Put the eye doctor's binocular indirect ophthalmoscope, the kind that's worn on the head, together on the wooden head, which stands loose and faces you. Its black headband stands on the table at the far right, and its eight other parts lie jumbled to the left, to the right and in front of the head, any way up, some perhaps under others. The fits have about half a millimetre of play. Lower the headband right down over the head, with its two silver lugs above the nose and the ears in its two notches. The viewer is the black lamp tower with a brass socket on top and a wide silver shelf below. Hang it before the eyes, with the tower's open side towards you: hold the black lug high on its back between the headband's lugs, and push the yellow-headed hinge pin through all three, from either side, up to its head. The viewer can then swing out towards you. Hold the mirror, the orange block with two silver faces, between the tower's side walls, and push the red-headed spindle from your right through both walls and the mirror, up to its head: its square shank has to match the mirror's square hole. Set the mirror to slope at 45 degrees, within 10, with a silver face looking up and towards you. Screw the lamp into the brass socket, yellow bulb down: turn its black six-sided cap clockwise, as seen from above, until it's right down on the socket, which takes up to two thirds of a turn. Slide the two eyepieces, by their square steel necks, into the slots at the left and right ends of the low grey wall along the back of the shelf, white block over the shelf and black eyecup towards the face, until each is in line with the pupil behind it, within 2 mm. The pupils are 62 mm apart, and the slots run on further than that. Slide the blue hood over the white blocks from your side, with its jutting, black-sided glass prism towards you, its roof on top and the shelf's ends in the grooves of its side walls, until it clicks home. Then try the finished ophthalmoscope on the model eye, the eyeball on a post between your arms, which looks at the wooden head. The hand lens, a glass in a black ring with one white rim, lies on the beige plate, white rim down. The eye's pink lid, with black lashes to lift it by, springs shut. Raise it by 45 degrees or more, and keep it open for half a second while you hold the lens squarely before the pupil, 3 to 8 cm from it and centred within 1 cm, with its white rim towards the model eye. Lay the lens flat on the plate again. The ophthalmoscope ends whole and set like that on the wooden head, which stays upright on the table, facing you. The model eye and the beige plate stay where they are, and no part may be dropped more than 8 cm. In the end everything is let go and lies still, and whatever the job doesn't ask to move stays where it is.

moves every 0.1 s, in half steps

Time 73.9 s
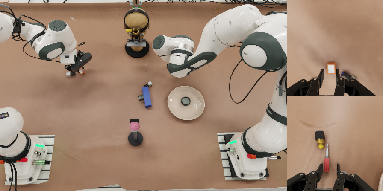C565 R567762418552585514528499404036e597619355 L415761414501600499432500427032e361612351

R504516519505492497500 L500530492
R500514518505492497500 L501526494
R498514518505492497500 L501522496
R498512518505494497500 L502516500
